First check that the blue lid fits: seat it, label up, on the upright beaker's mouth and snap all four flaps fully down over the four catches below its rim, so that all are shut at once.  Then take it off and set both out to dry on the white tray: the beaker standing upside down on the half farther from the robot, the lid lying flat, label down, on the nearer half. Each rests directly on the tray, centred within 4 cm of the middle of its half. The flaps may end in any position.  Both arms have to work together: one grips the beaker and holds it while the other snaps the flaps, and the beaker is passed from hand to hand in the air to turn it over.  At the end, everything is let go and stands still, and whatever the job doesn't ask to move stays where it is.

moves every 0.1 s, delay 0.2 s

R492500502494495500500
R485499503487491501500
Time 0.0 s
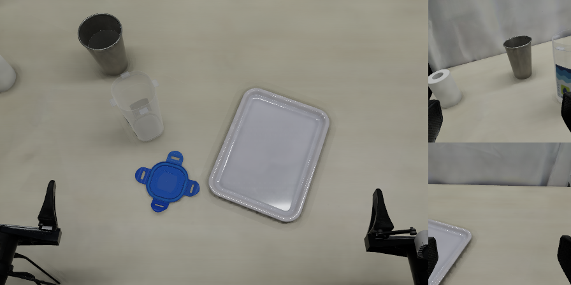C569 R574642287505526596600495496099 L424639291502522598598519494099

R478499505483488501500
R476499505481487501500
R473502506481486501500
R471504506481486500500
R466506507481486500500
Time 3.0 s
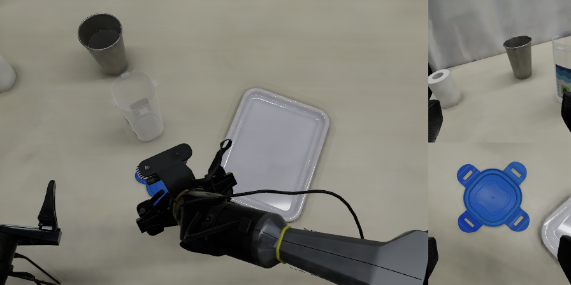C569 R482667292480591536589501546099 L424639291502522598598519494099

R486515499498499495500
R489514499498499495500
R491512499498499496500
R493510499498499497500
R494508499498499497500
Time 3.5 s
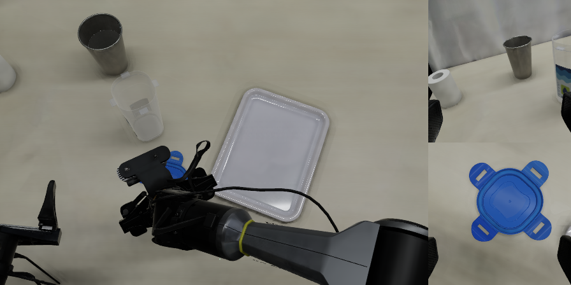C569 R476673292484593533588499547099 L424639291502522598598519494099

R494508499499500497500
R494508499499500497500
R495508498
R497505498
R499503498
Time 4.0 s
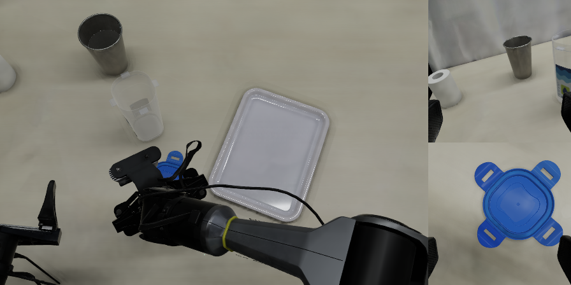C569 R473675293485594531588498547099 L424639291502522598598519494099

R500502499
R500502499
R500502498
R501502498
R501501499
hold
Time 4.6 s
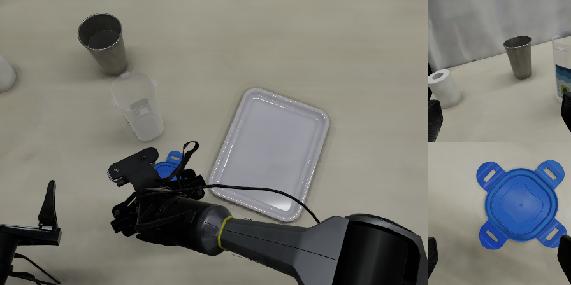C569 R473676292486594531588498547099 L424639291502522598598519494099

hold
hold
hold
R502501507500499500500
R505501512
R506501515500499500500
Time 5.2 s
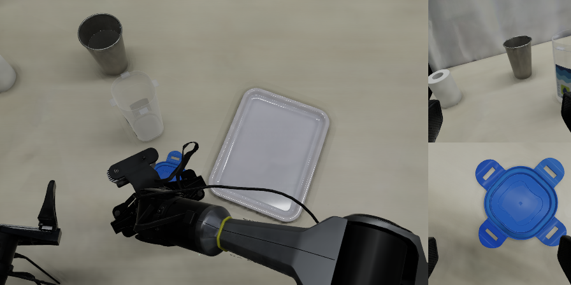C569 R473676292487594531588497548099 L424639291502522598598519494099

R507501516
R506501515500499500500
R504501513
R503501511
R502500511
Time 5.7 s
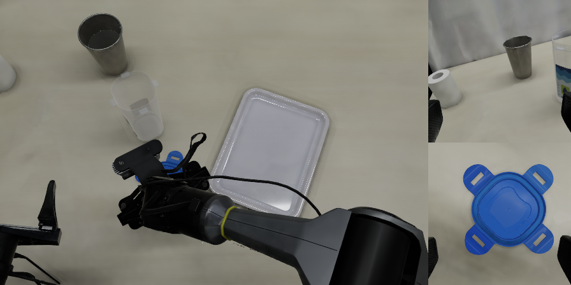C569 R476676297488595530587495549099 L424639291502522598598519494099

R502500512
R501500509
R499500507
R498500505
R498500504
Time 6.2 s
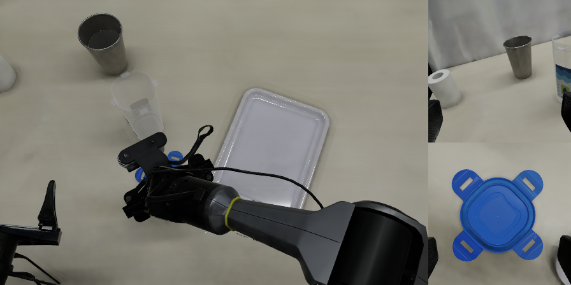C569 R477677299488595530587495549099 L424639291502522598598519494099

R498499504
R498499504
R499499503
R499499502
hold
hold
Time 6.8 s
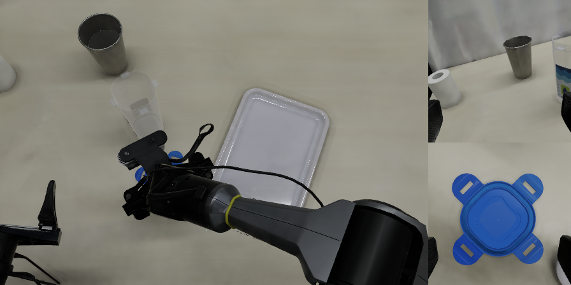C569 R477677300487594530587496549099 L424639291502522598598519494099

hold
R498511504
R496519508
R495524510
R495522510
R496514508
